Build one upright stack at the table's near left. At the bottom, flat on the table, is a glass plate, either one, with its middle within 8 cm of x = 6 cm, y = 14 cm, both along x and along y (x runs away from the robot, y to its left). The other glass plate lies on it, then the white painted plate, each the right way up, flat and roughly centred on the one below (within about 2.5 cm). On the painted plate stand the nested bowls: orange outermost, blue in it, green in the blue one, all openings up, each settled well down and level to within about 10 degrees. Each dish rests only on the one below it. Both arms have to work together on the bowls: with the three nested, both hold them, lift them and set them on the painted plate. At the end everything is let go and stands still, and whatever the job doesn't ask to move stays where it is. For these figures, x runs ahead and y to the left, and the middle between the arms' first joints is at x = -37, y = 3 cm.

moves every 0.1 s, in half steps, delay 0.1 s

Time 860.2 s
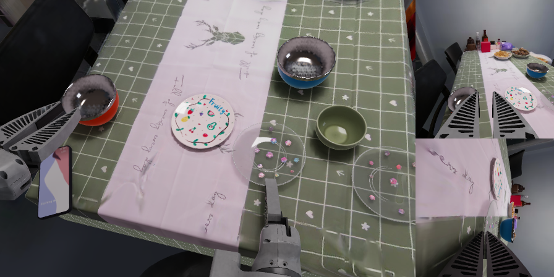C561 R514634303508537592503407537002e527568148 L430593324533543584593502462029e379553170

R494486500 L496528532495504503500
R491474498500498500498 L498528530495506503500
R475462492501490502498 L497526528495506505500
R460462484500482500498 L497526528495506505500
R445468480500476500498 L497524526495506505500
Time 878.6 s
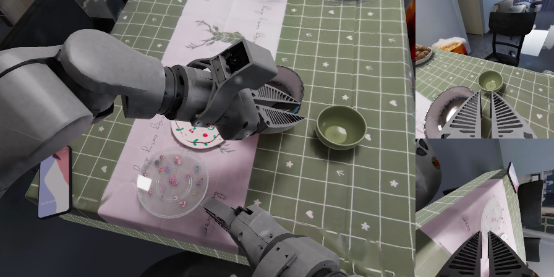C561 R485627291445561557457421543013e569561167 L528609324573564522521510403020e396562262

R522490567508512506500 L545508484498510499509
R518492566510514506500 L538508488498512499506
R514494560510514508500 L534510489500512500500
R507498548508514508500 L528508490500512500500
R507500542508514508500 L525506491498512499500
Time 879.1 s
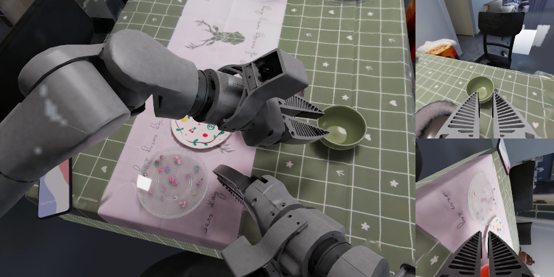C561 R491626306449554567466416542013e564565170 L537612320575565514511508401029e402561267

R503500534510514508500 L519506495498512499500
R501504527510514508500 L519506493498514499500
R496506518508512508500 L517506493498512501500
R498508515506512507500 L515506496498510501500
R498506507503508503500 L511502495498508499500
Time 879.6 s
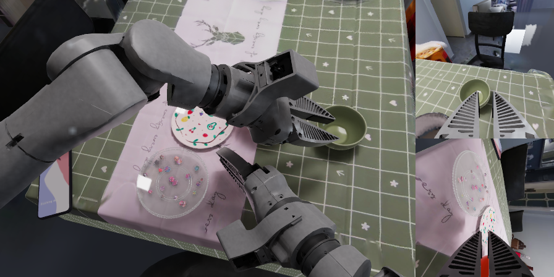C561 R492626315455544577476410537013e558569169 L542615318576565505501507400029e404558271

R495506505503506505500 L509502495498506499500
R496506507503506505500 L509504495498506501500
R496508507503508503500 L511504495498508501500
R495506505505508503500 L509502495499508498500
R495508503503506505500 L509504495499506498500
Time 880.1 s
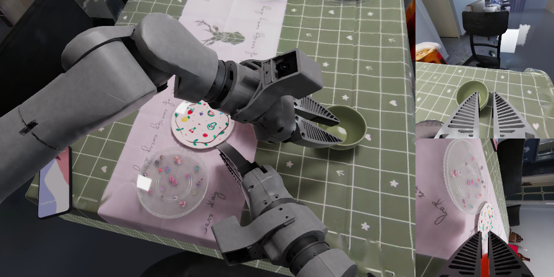C561 R492626318459540582480408535013e553571169 L543616318576565500495506400029e407556274

R495510503503506505500 L507506494498506501500
R495506503 L507504496
R496504499 L506500498
R497502497 L503498495
R497502497 L503498495
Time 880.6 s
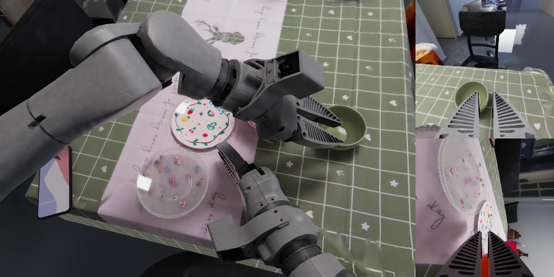C561 R492627319460538584484407534013e550572168 L544617318576565498492506400029e408555275

R497502497 L503498495
R497502497
hold
hold
hold
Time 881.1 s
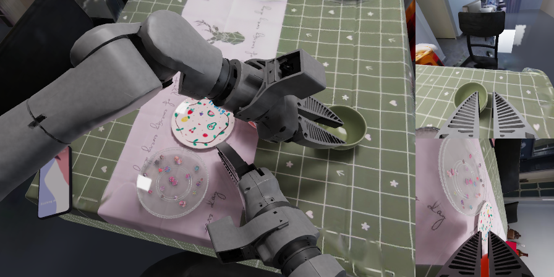C561 R492628319460537584484407534013e550572168 L545616317576564497492506401029e408555275

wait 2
R497514505 L506514500
R496526509 L514524498
R491528521 L523530500
R484526531 L526534503501500498500
R483512536 L522532504
R487500535 L518526504
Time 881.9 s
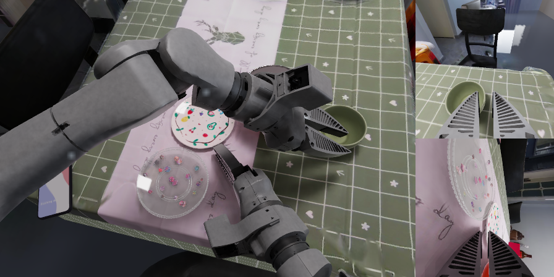C561 R489635322461538584484407534013e546574172 L549624316577564496491504400029e412556274

R489498528 L512518505
R491498521 L508514506
R495498512500500500487 L504506507502500499471
R497498505500500500487 L502500508502500499471
L502498506502500499489
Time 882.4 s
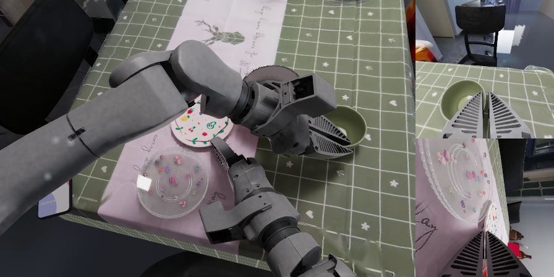C561 R488635327461537584485407534003e544576176 L551628315577564496491503400008e415556274

L501498504502500499495
L501498504502500499495
L501498504502500499495
hold
hold
